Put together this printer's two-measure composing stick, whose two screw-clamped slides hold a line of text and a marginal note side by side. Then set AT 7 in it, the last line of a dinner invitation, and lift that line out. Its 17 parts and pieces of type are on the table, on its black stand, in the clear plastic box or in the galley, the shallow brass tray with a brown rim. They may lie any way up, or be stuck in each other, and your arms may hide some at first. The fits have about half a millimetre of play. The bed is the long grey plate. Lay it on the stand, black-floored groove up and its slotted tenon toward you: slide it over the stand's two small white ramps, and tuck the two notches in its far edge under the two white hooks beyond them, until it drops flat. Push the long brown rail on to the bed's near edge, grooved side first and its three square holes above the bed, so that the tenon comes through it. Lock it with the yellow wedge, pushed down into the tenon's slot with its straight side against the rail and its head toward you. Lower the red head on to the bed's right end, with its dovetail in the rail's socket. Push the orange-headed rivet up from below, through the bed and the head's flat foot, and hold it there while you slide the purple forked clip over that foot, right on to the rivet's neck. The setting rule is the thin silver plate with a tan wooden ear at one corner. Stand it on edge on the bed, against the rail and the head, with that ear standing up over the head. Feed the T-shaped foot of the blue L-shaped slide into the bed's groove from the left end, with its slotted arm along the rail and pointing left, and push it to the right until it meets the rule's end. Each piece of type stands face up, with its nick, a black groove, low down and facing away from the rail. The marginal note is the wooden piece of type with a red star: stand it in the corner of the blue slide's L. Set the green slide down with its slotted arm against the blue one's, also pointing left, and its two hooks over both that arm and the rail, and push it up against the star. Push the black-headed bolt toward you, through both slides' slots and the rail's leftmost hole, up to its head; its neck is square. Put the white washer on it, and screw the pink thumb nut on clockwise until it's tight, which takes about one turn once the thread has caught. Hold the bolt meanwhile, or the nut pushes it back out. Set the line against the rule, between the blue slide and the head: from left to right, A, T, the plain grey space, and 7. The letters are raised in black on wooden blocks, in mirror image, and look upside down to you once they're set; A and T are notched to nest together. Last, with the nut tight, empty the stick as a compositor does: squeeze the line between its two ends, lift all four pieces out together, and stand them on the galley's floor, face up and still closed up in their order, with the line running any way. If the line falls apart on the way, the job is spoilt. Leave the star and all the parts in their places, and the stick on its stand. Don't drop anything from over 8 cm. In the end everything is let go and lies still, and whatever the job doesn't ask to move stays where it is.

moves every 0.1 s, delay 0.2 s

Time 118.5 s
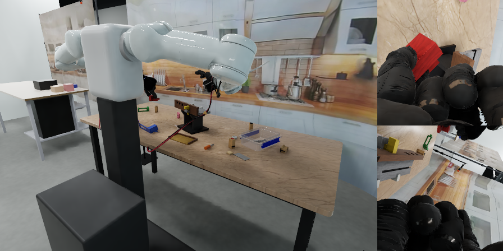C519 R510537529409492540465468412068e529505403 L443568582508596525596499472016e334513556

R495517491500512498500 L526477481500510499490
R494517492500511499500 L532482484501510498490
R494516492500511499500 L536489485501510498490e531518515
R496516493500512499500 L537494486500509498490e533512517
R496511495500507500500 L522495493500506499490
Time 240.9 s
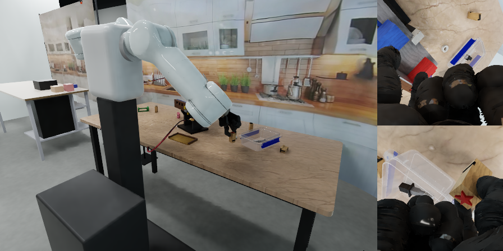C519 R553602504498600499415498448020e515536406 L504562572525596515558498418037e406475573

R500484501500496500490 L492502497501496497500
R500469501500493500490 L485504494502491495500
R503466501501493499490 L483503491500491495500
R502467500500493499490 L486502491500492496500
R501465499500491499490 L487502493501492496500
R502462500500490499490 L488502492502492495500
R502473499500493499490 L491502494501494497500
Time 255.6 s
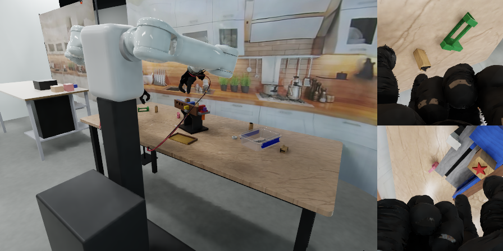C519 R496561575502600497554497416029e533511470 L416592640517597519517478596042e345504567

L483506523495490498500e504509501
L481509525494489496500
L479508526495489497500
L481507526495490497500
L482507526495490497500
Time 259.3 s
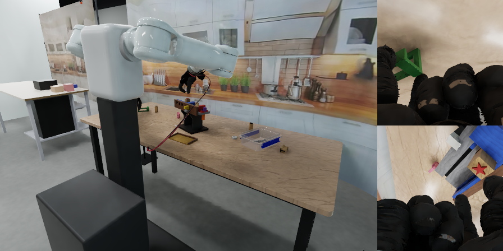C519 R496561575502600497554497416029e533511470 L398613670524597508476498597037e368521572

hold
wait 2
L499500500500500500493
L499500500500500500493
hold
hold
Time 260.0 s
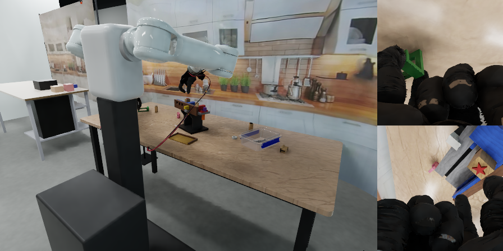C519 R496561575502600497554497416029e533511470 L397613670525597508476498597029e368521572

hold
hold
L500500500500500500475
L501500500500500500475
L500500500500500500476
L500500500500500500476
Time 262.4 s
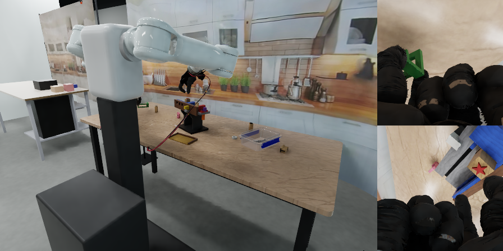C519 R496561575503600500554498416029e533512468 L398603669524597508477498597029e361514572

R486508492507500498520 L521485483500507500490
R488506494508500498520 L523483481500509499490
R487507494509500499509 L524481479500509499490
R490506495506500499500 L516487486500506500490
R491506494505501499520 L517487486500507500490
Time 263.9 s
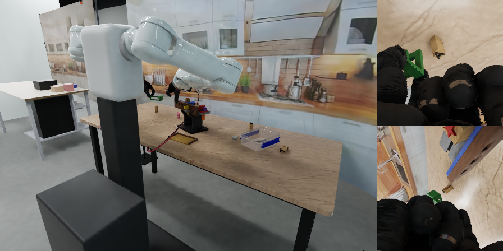C519 R480569570514591538551527418067e533523454 L429581642525597496521498598029e348502570

L518489485499508499490
L517490484500509499490
L522488481500511500490
L527486477500513499490
L519489485500509499490
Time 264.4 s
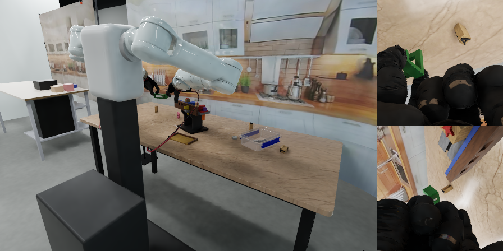C519 R480569570514591538551527418067e533524454 L439575632523597491539499592029e348502569

L519490484500508500490
L524489480500510500490
L530488476500513499490
L520491484500509499490
L520491484500508499490
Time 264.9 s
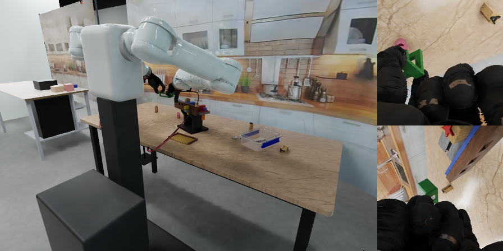C519 R480569570514591538551527418067e533524454 L450570622521597487556499583029e350501571

L524491479500510500490
L529489475500512500490
L520491483500508499490
L520491484501507499490e508505503
L524491480500508500490e512506504
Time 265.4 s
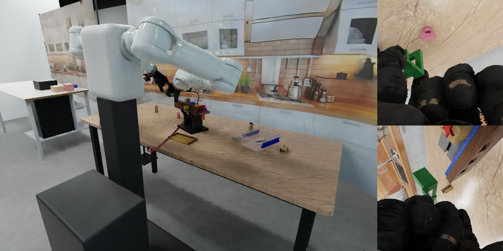C519 R480569570514591538551526418067e533524454 L461566613519597483568499573029e354501573

L529491473499510499490
L520494482500507499490
L520498482500507500490
L523500479500507500490
L524500478500507500490
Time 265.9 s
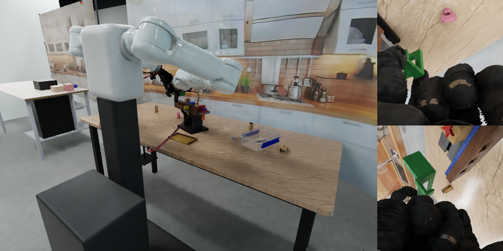C519 R480569570514591538551526418067e533524454 L471563604517597481577499564029e360502575

L519501482500506500490
L512507490500503500490
L506512495
L502514497
L502511497
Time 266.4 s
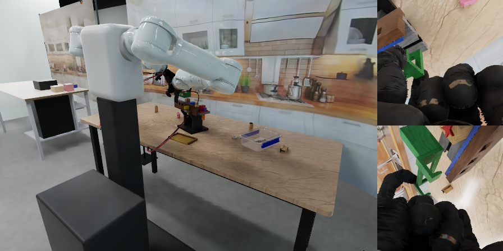C519 R480569570514591538551526418067e533524454 L479565597516597481581498558029e366504576

L502509498
L502508498
L501508498
L501508498500501500490
L501507499
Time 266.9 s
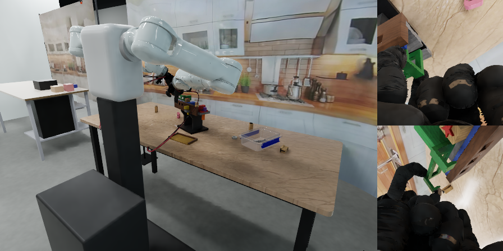C519 R480569570514591538551526418067e533524454 L480569596516597480581498558029e367505576

L501505499
L501502499
hold
hold
hold
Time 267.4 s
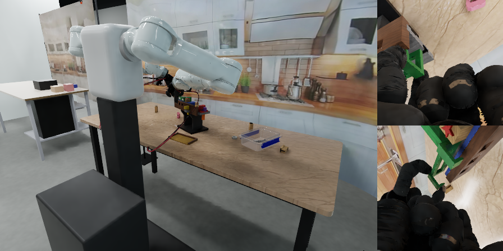C519 R480569570514591538551526418068e533524454 L480571595516597480582498557029e367506576

L500502497
L499504496499501500490
L499505494
L498505495498501500490
L498503496
L499502498
L499502499
L499502499
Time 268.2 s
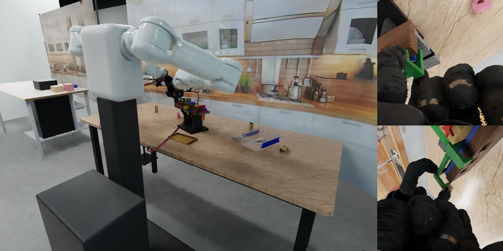C519 R480569570514591538551526418068e533524454 L479573593515596478583499556028e367507576

L500501499
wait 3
L500501499
L500503499
L500504499
L500504500
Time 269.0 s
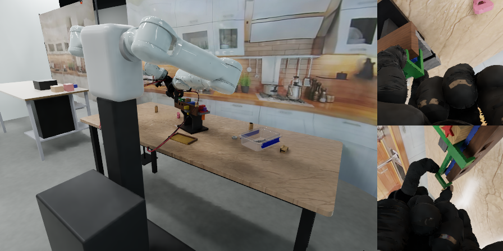C519 R480569570514591538551526418068e533524454 L479574593515596478583499556028e367507576

L500504500
L500505500
L500505500
L500505500
L500503500
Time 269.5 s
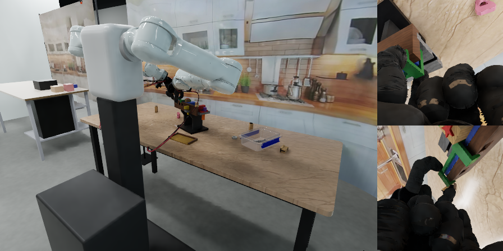C519 R480569570514591538551526418068e533524454 L479575593516596478583499556028e367507576

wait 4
L500500499
L501500499500499500490
L501500498
L501500497
L501500497
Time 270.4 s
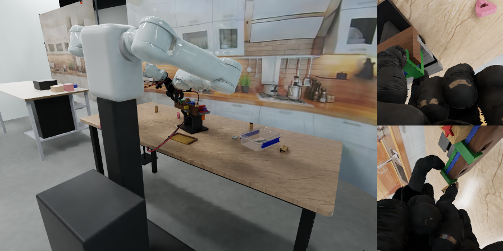C519 R480569570514591538551526418068e533524454 L479576592516596478582500557028e367508576

L501500498
hold
hold
hold
hold
L501500498
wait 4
L499500501500500499517
L498501502500500499517
L498501502500500500513
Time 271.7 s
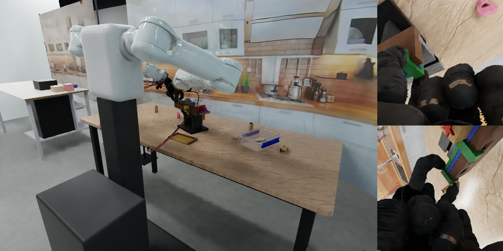C519 R480569570514591538551526418068e533524454 L480576592516596478582499557028e368508576

L498500504
L498496505
L498493505
L497484507
L497477508
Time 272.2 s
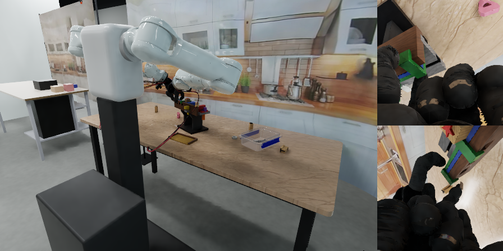C519 R480569570514591538551526418068e533524454 L480576592516596478583499556038e367507576

L497467511
L496461511
L497473510
L499489507
L498499503
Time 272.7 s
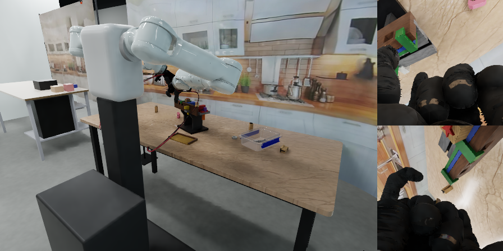C519 R480569570514591538551526418068e533524454 L478562594516596478583499556038e365503576

L499499503
L499499503
L498499503
L499500503
L499500502
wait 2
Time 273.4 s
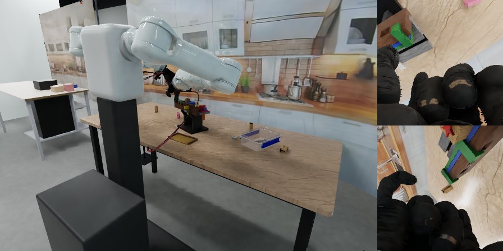C519 R480569570514591538551526418068e533523454 L478562595516596478582499557038e364503576

hold
R501480499499502500500
R502460499499505500500
R514459496501505499500
R525474490500504498500
R533483486499505498500
R520487492500503499500
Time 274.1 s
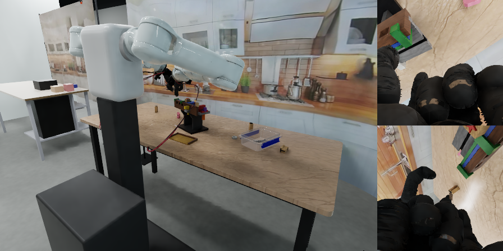C519 R485557567516592535546524414068e535519452 L478562595516596478582499557038e364503576

R522494491500504499500
R528497486499505499500
R535497484499506499500
R523498489499504499500e501499482
R523499489499504499500e500499483
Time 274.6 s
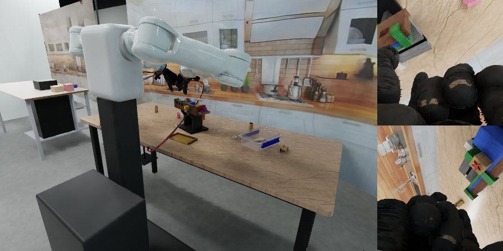C519 R499554561521592532539522411068e537515442 L478562595516596478582499557038e364503576

R528499486499505499500
R534500483498507499500
R522499489499504500500
R523499489499504499496
R529500486498506499500
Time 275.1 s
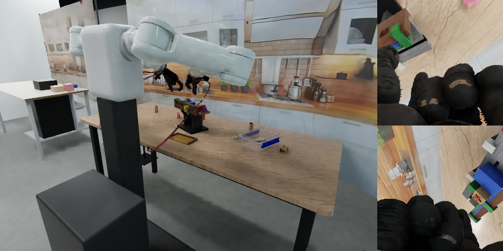C519 R511554555524593528532520407068e538512433 L478562595516596478582499557038e364503576

R535499483498507499500
R524499488499505499500
R525499489499505499495
R529499486499506499495
R536499484498508498500
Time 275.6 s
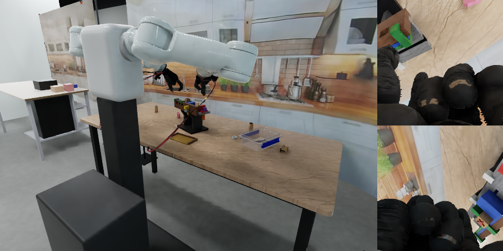C519 R524554549528593524523517404063e537509426 L478562595516596478582499557038e364503576

R524500489499505499500
R524499489499505499495
R530499485498507499495
R536499483498508498500
R525498489499505498500
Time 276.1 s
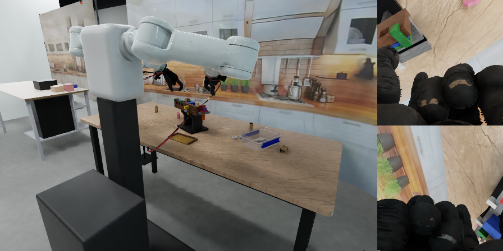C519 R538554542532593518513514402055e536506420 L478562595516596478582499557038e364503576

R524498489499505499495
R529498486499507499495
R536498484498508498500
R525497489499506499500
R525497489499506499495
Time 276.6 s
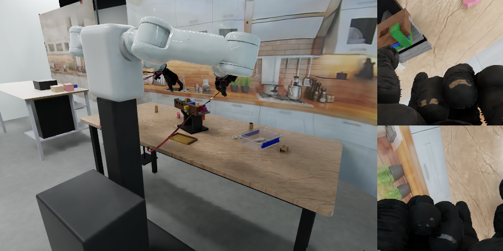C519 R552554535535593511502511401050e535503415 L478562595516596478582499557038e364503576

R530498486499507499495
R536498483498508498500
R524498489499505499500e498502496
R524497489499505499495e498503497
R529500485498507499495
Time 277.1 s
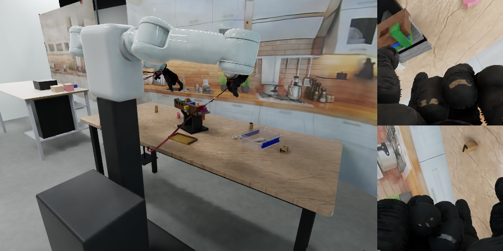C519 R566553529538592505492509401044e534502413 L478562595516596478582499557038e364503576

R534500483498508498500
R524499488498505499500
R524500488498505499490
R530499486499507499490
R534499484499508499500
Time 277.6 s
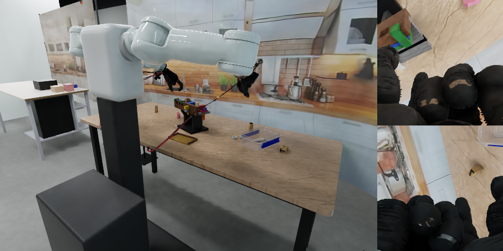C519 R578554523539592498482506402032e534503412 L478562595516596478582499557038e364503576

R524499489499505499500
R521506490499505499500
R524514489499506499500
R527521487498507499500
R516515491498504499500
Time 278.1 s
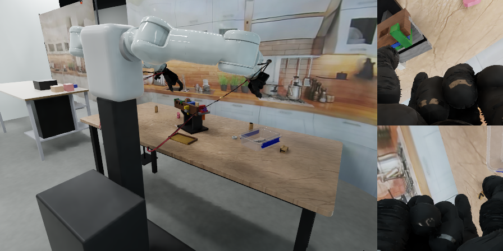C519 R594558516541591491470504405028e534504413 L478562595516596478582499557038e364503576

R507521496499503500500
R506530498499505500500
R505539496497506500500
R502526497498504500500
R500526498499504500500
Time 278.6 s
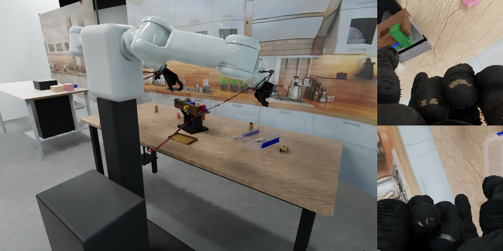C519 R599569514541590486462503407028e535507416 L478562595516596478582499557038e364503576

R501531499499505499500
R497540499498505500500
R497528499498503500500
R498527499498503500500
R501530499499504499500
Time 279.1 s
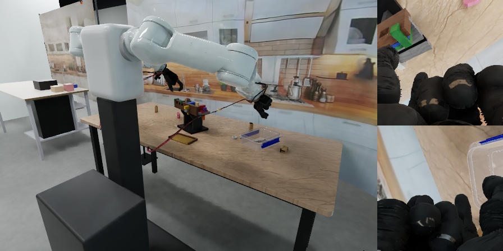C519 R598584514541589481456501410028e535513421 L478562595516596478582499557038e364503576

R498534499498504500500e496520511
R498528499498503500500e496518509
R499515500
R500512499500502500500
R501511500
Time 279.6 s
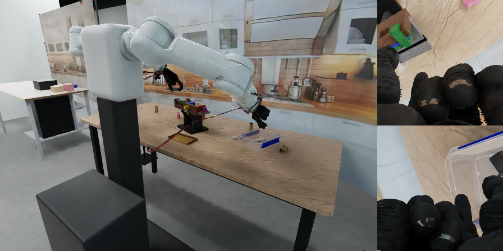C519 R598596514541588477451500413028e534520426 L478562595516596478582499557038e364503576

R499513500
R500511499499501500500
R500509499
R500508500
R500508500500501500500
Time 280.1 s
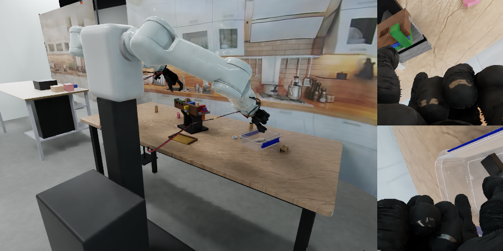C519 R599601514541588476449500414028e533523428 L478562595516596478582499557038e364503576

R499508500
R499507500
R500504499
hold
hold
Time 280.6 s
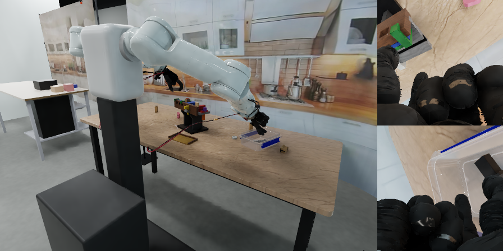C519 R599604514540588475448500414028e533524430 L478562595516596478582499557038e364503576

hold
R504511496501501500500
R507519494
R506520493501501501500
R505515495
R505512495
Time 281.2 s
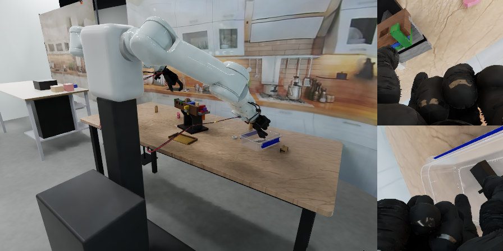C519 R601610512540589477448502415028e532527431 L478562595516596478582499557038e364503576

R504510496501501500500
R502507498
R502507498
R502506499
R503507498
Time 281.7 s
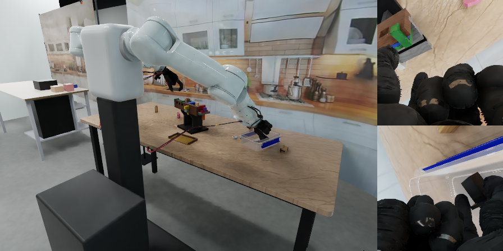C519 R603614511540589478447503415028e531529433 L478562595516596478582499557038e364503576

R501505499
R501504499
R502505499
R502504499500500501493
R500501500500500501493
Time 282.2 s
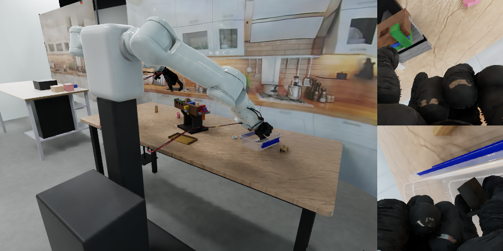C519 R604617510540589478447503415028e531530434 L478562595516596478582499557038e364503576

hold
hold
hold
hold
R500499501500500500493
R501499500500500500493
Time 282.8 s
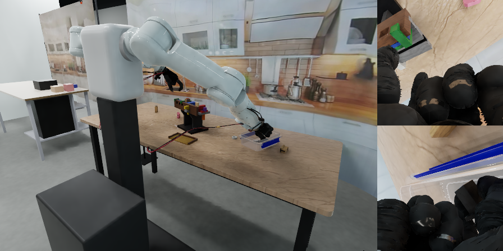C519 R604617510539589478447502415018e530530434 L478562595516596478582499557038e364503576

hold
hold
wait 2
R500500500500500500489
R500500500500500500489
R500500500500500500490
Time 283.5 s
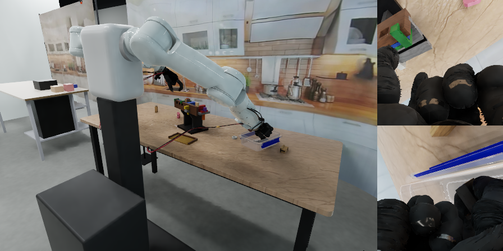C519 R604617510539589478447502415015e531530434 L478562595516596478582499557038e364503576

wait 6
R500491500
R500483500
R501478500
R501478501
R500486501
